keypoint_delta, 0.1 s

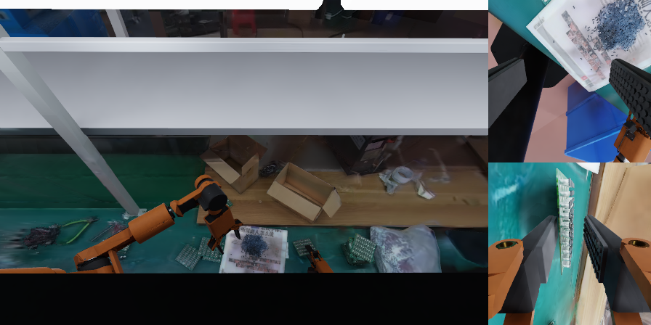R 275 1007 303, -16 57 81, -11 -83 55, 24. L -49 857 281, 19 96 -20, 74 0 67, 71. Base. Camera 1055, 0 79 61, 100 0 0

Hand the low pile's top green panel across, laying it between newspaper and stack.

R502502505505523478501521492 L500500500503500503497500497 B500500500
